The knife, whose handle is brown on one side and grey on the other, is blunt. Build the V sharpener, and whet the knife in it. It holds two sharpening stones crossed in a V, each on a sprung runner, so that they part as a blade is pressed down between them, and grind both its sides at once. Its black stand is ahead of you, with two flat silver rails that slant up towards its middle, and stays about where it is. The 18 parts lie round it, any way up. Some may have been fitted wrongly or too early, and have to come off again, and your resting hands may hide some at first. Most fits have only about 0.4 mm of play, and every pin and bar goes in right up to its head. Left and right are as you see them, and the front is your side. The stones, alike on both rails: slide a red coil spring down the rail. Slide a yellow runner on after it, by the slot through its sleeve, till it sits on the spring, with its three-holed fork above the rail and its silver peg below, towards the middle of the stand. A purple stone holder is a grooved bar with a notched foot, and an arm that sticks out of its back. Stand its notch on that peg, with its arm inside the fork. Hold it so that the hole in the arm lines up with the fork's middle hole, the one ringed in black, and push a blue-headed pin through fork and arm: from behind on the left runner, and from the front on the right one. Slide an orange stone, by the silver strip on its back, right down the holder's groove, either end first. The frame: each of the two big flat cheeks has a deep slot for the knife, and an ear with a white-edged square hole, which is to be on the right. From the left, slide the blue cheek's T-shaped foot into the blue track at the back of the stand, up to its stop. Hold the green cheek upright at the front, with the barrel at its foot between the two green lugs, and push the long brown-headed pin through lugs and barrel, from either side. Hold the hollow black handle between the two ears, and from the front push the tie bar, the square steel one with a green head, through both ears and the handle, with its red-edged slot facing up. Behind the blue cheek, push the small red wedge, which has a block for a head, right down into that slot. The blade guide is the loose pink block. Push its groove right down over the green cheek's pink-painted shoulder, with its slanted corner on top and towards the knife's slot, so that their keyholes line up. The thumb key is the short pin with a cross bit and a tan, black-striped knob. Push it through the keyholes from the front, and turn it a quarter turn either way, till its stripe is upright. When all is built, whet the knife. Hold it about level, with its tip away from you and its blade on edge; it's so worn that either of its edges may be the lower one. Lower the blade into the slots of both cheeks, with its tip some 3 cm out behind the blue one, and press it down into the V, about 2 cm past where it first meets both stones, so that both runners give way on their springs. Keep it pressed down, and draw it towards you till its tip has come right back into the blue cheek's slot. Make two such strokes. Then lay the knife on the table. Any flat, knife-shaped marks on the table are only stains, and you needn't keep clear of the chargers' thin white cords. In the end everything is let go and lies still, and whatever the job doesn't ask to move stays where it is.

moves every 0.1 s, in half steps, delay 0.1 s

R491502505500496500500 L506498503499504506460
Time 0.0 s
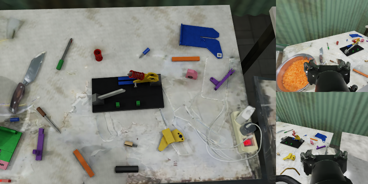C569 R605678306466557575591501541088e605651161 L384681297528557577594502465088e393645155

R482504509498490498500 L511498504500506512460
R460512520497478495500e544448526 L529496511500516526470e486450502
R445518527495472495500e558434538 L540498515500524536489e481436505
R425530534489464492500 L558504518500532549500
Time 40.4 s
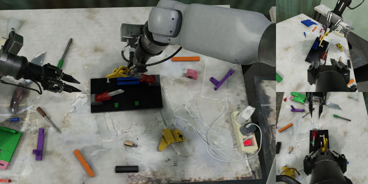C569 R490717350467594497496502600018e576596301 L454718340579561493525458413039e377619273

R506502501
R506502501
R506502501
R506502501
R506502501
R504502501
R504502503
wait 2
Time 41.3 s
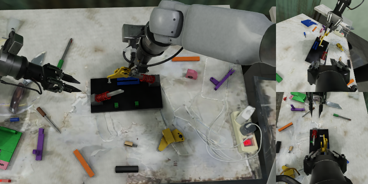C569 R491717350467594497496502600018e576596301 L454718340579561493525458413039e377619273

hold
R508506501
R516510503
R524518502
R528520503
R530522503
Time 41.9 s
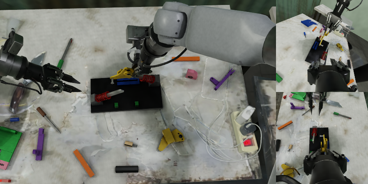C569 R494720350467594496496502600018e578597301 L454718340579561493525458413039e377619273

R530520503
R528520503
R526518502
R518514503
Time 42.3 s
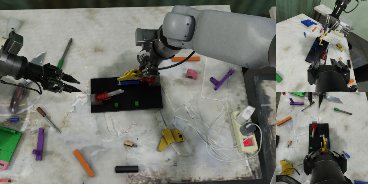C569 R499723351467594496496502600018e581598300 L454718340579561493525458413039e377619273

R510508502
R504502501
hold
hold
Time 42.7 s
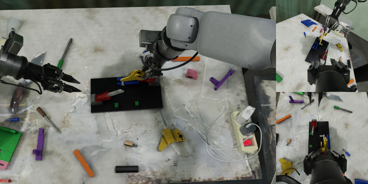C569 R501725351467594497496502600018e582599300 L454718340579561493525458413039e377619273

hold
R500500502500500500516
R500500502500500500516
R500500500500500500513
R497500495
R497502495
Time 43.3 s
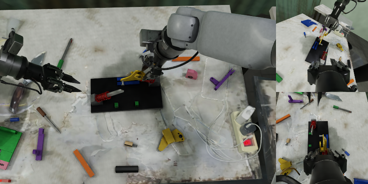C569 R502725352467594497496502600032e582599300 L454718340579561493525458413039e377619273

R497500495
R497500495
R497500495
R497500495
R497500495
R497500495
R497500495
R497500495
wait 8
R504488501 L511502494502498502533
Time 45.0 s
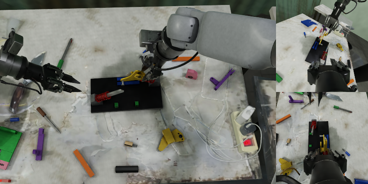C569 R502725351467594497496502600032e582599300 L454718340579561493525458413039e377619273

R508476501 L522504488503498505533
R518456503498502500500 L551504464507500509523
R526446502 L572506449510500514506
R541440499488508500500 L604504426511502516500
